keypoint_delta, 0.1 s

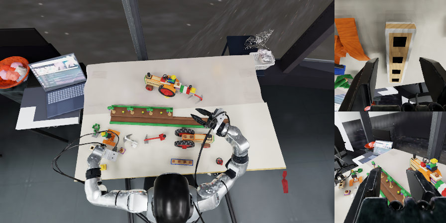R 112 694 272, -81 6 58, 59 14 80, 35. L -395 990 146, -28 95 11, -34 1 -94, 53. Camera 1031, -2 93 37, 100 2 0

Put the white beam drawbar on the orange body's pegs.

R500500500503500503497499496 L498507500497499496502499504
